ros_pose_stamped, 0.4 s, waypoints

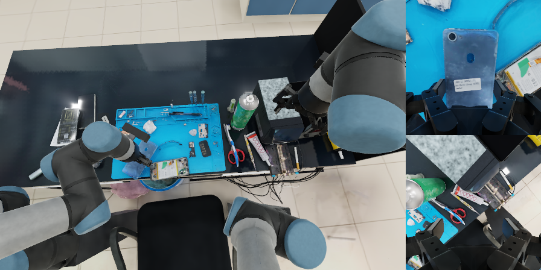R 320 -398 289, -4 0 -100, -67 -74 3, 85. L 296 102 43, 1 0 -100, -54 -84 0, 70. Camera 138 -138 755, 31 -2 -95, -7 -100 0
right_pose: {position: {x: 0.3197, y: -0.3984, z: 0.2895}, orientation: {x: 0.932, y: -0.361, z: -0.017, w: 0.007}}
right_gripper: {position: 0.0849}
left_pose: {position: {x: 0.2965, y: 0.1025, z: 0.0425}, orientation: {x: 0.960, y: -0.279, z: 0.004, w: 0.001}}
left_gripper: {position: 0.0696}

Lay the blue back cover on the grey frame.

left_pose: {position: {x: 0.2620, y: 0.0150, z: 0.0351}, orientation: {x: 0.810, y: -0.586, z: -0.001, w: 0.000}}
left_gripper: {position: 0.0296}
